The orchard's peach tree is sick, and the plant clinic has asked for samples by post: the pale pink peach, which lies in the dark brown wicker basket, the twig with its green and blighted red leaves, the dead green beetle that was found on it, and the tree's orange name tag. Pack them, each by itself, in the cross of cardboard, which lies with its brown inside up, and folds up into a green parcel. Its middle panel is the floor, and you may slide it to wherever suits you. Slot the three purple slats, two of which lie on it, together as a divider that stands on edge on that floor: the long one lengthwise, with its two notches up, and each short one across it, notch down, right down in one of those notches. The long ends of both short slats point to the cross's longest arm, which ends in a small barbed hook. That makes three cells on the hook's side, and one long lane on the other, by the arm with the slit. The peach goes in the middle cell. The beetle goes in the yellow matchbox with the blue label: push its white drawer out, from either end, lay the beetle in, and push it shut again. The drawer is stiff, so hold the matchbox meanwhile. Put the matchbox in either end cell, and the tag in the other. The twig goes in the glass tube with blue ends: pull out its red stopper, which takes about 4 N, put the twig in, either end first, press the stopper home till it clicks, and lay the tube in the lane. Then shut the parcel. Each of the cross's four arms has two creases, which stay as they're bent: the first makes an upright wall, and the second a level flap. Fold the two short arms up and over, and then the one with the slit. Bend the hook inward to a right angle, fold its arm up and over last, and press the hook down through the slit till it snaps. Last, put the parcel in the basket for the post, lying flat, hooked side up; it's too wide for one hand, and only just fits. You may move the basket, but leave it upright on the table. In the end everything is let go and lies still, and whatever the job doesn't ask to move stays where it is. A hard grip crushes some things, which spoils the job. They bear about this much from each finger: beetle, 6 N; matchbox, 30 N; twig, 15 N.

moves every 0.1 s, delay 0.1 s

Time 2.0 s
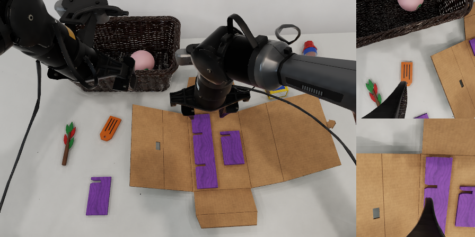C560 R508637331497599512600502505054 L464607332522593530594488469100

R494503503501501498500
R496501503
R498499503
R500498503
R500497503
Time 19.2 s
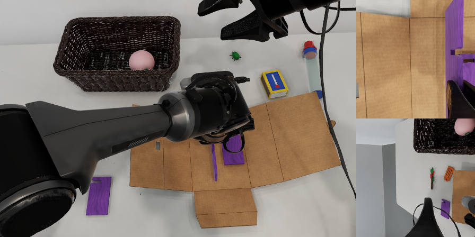C560 R509583340421559517560580499056 L511641320502596529600496504005

L496499498
L496500498
L497500499
L498499499
hold
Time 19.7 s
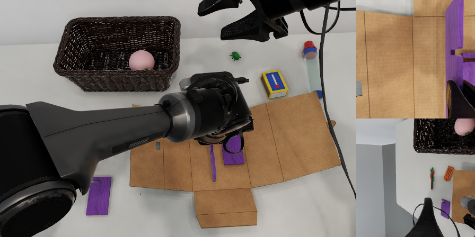C560 R509583340421559517560580499056 L511641320501596528600498505005

hold
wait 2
L500505500
L500509500
L500511499
L499514498
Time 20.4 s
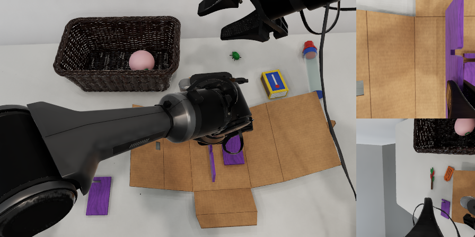C560 R509583340421559517560580499056 L510641320500596529600499505005

L500514498
L500514498
L500513498
L500511499
L500509499
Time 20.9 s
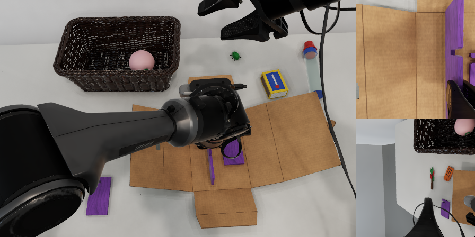C560 R509583340421559517560580499056 L510645319499596529600499506005

L500506499
L500505499
L500505498
L500505498
L500504499
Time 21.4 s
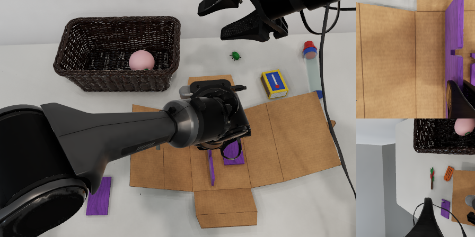C560 R509583340421559517560580499056 L510646319499596529600499505005

L500502499
hold
L500500500500501500514
L500500500500501500506
hold
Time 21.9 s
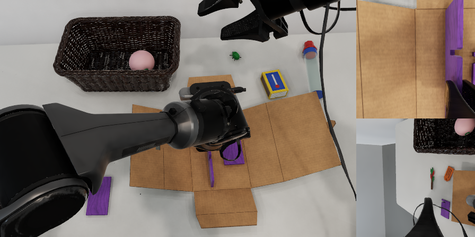C560 R509583340421559517560580499056 L510647319500596528600499505011

hold
hold
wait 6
R503503493499499493500 L500500500500500500509
R507506485498498486500 L500500500500499500509
R509510479497498480500 L500488500
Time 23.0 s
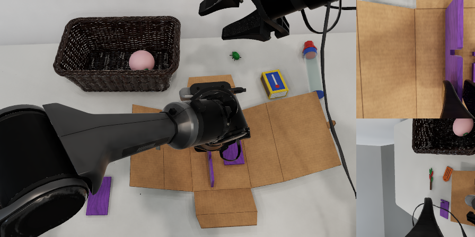C560 R510583340423562517562578499056 L510647319500596528600499505016

R509514476496497478500 L500477500
R509519477495497478500 L490469500501501500500
R510524478496497478500 L480467499
R509527480496498480500 L468474498500501500500
R508528482497498483500 L459482497499501501500
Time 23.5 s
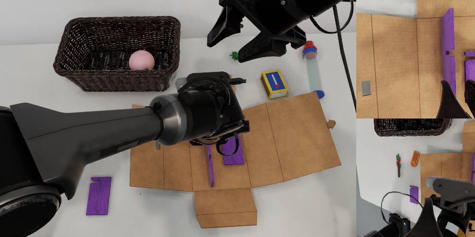C560 R515590331444582510583556498056 L507638319501595530600498502018

R507531483496498484500 L455486497499502501500
R505523488497499489500 L471491498
R505527488497499489500 L473491499500501499500
R505533487497498488500 L469489499501502498500
R506539485497498486500 L462487498501503498500
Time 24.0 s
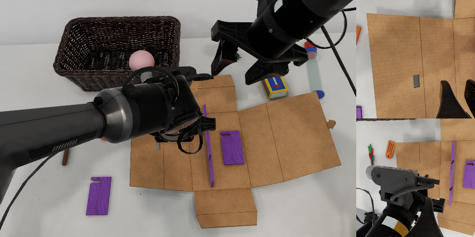C560 R517599325460592506592540499056 L492633318500596530600501499018

R504529491498499490500 L474490499
R504531493498499490500 L474490499
R503537492498499489500 L470489499500502499500
R505546490498499487500 L462487498
R503536492498499491500 L474491499
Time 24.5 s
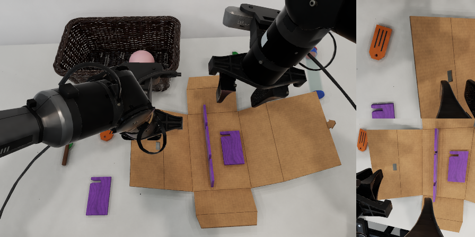C560 R520610320474597503597526500056 L477629317501595530600500495018

R503537493498499491500 L488495499
R502540492498498490500 L498498500
R504544491498499489500
R503535492498499491500 L501498500
R503530494498499492500 L501498500
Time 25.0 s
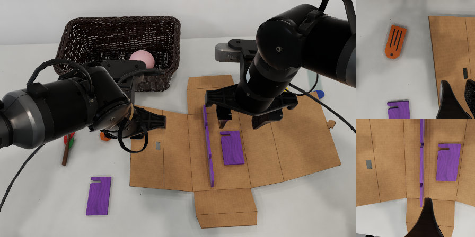C560 R522623316487599500599513501056 L472627317501595530600500494018

R502528494498499493500 L501499500
R502528494498499494500
R502525494499499494500
R502522495499499495500
R501519496499499496500
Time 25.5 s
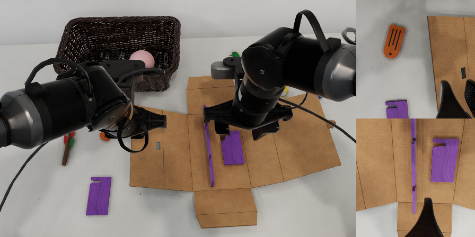C560 R523631314495600498600505502056 L473627317502595530600499495018

R501518496499499496500
R501518495499499496500
R502518495499499496500
R502517495499499496500
R501514496499500497500
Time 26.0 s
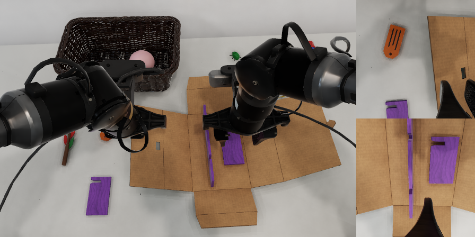C560 R523635313498600498600502503056 L473627317502595530600499495018

R501511497
R501510497
R501510497
R501510497
R501509497
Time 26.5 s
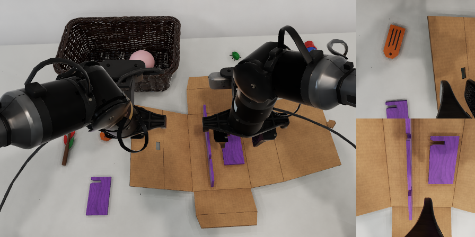C560 R524636313499600498600501502056 L473627317502595530600499495018

R501507498
R500504499
R500502499
hold
hold
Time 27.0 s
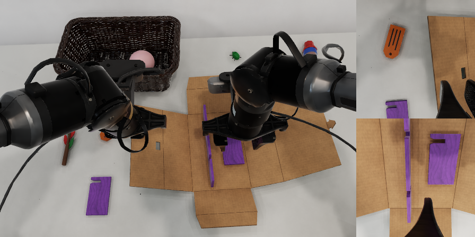C560 R524638312500600497600500503056 L473627317502595530600499495018

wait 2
R499515501
R498527502500500499500
R498531502
R499528502
R499523502500500499500
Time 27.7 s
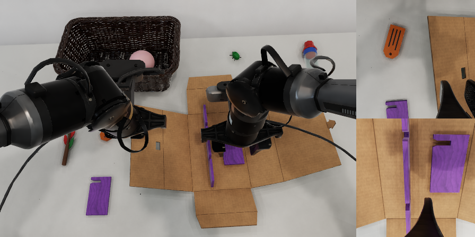C560 R524646313502600497600498503056 L473627317502595530600499495018

R499519502
R499515501
R500512500
R500510500
R500509500
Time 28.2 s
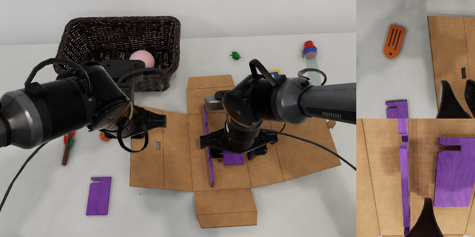C560 R523653313503600497600498503056 L473627317502595530600499495018

R500509500
R500509500
R500509500
R500505500
R500503500
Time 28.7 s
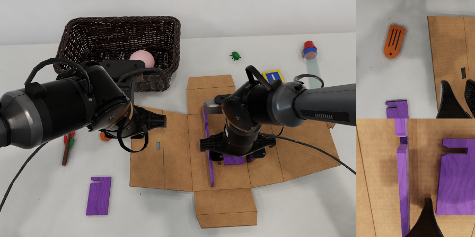C560 R523657313502600497600498503056 L473627317502595530600499495018

R501502500
R501502500
R501502499
R501502499
R501502499
R501502499
R501502499
R501502499
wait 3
R501501499500500500495
R501501499500500500495
R501501499500500500493
R502501499499500499495
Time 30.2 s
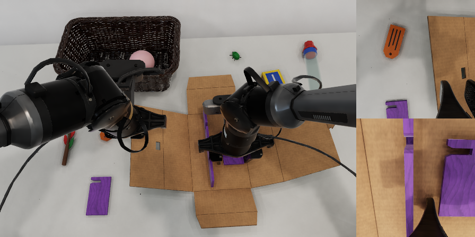C560 R522657313502600498600498504050 L473627317502595530600499495018

R503501499
R503501499
R502501500
R502500500
R502500500500501500495
R502500500500501500495
R502500500500500499490
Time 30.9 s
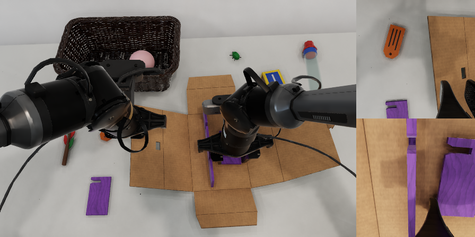C560 R522657313501600498600499504045 L473627317502595530600499495018

R502500500500500499495
R502500500500500500490
R502500500500500500495
R502500500500500499495
R502500500500500499495
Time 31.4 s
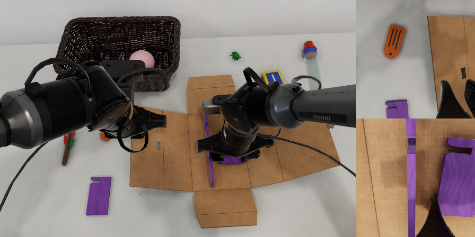C560 R522657313501600498600499504044 L473627317502595530600499495018

R502500500500500500505
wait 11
R502485500
R502470499
R501466499
R497456501503497501500
R494449503506495502500
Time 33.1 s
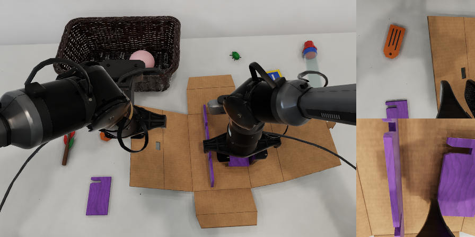C560 R526653311506600494600494503044 L473627317502595530600499495018

R498449499510488499500
R502454493513482497500
R505460489514478495500
R508464487513477494500
R508465487513477494500 L510492498501508496500
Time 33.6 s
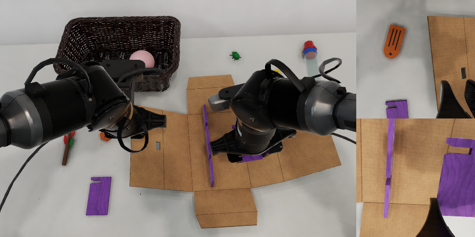C560 R530639308514599505597486519044 L473627317502595530600499495018

R508465488513477494500 L521484496502514491500
R507466489514477494500 L528479495502519488500
R506466489514477494500 L531478494502521487500
R505467490513477494500 L531477495502521486508
R504468491513477494500 L532475496503521486508
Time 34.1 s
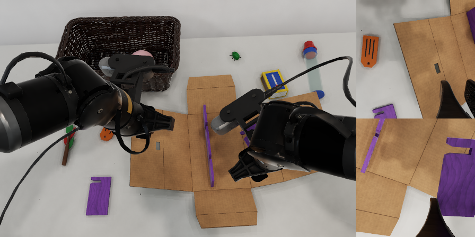C560 R537630302523594524584468544044 L481621315521594529596487474020

R503469492513477494500 L533473496503521486500
R503470493512477494500 L533473496504521486500
R501471495512477494500 L533473496503521486500
R500472496512477494500 L532473495503521486500
R499473498512477495500 L532473494503521486500
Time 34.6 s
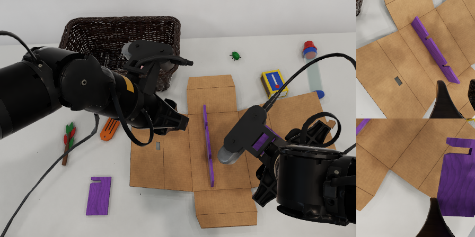C560 R541621298525586544561450561044 L493612313546586521580470447026

R498473499512478495500 L531476492502522487500
R496474500512478495500 L532478491501522487500
R495476501512477494500 L532479491500522487500
R494477503512477494500 L531478490500522487500
R493477504512477494500 L531478490500523487500
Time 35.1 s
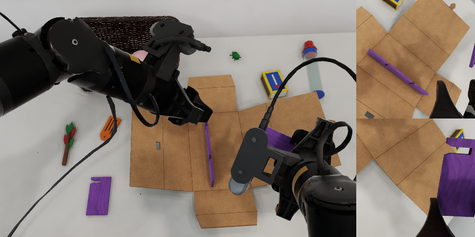C560 R542615299520575563534435568044 L506601311567574508554459426026

R491478506512477495500 L531477490501523487500
R490479506511478495500 L530478490500522487500
R490483504508483498500 L521485492500516490500
R487484505508482499500 L511493494499509495500
R485484507509480498500 L504498496499504498500
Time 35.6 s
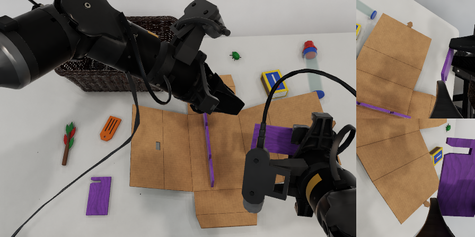C560 R543611302512564576506424564044 L516593310578562491526455415026

R483483509510477496500 L502500498
R482482509510476496500 L502501498
R483482510510477496500 L502501498
R484483509509479497500 L501500498
R485484507508482498500
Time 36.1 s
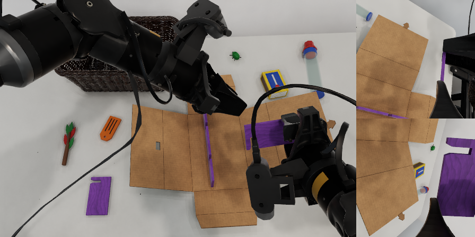C560 R539608306496555583480418553044 L517593309578561489524454414026

R486485506507485500500
R487485505507486500500
R487485505507486500500
R487484505506486500500
R488485502505490502500
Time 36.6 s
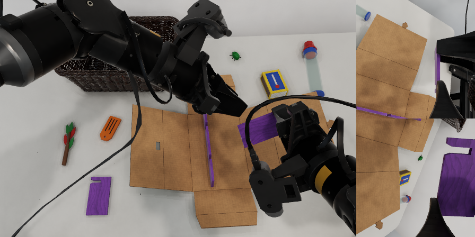C560 R537607309486550586465417542044 L517593309578561488523454415026

R490486500503493504500
R492487498502496505500
R493487498502497505500
R493487498502497505500
R493487498502497505500
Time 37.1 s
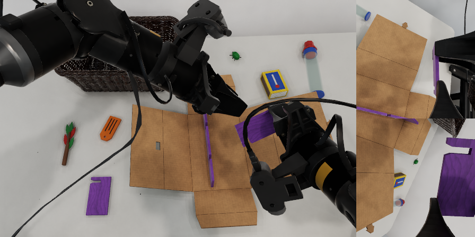C560 R536606310482548586461416539044 L517593309578561488523454415026

R494489498501498505500
R495492498501498503500
R496494499
R497497500
R498498500
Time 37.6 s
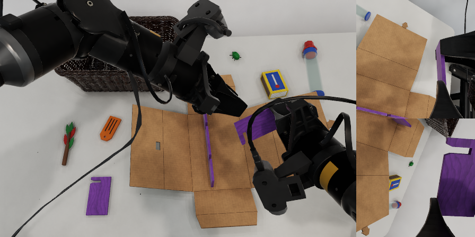C560 R535604310479546586463415537044 L517593309578561488523454415026

hold
hold
hold
L507505500499501501500
L513509499
L515512499498502502500
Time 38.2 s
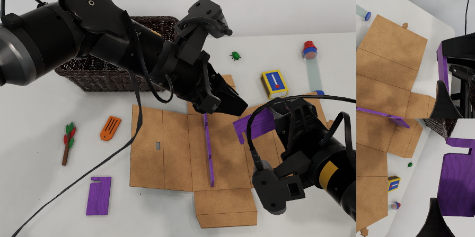C560 R535603310478546586464414537044 L518594309578561488523453415026

L512509499
L510506500
L509506500500500501500
L510506500
L509506501500500502500
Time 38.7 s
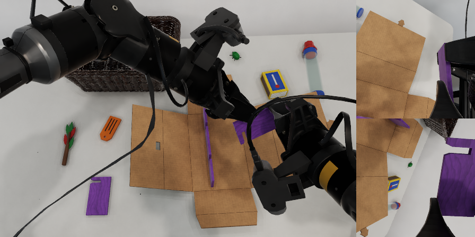C560 R535603310478546586464414537044 L522597308577562484521452415026

L509506501
L509506500
L507506500500500502500
L505504501
L503502502
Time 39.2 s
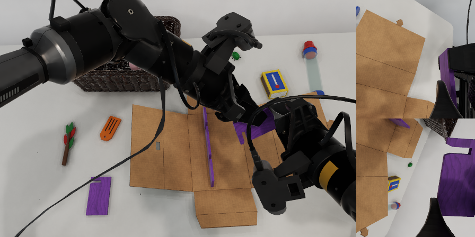C560 R535603310478546586464414537044 L525599308576563482521451415026

L501502501
hold
L501502500
L501502500
hold
hold
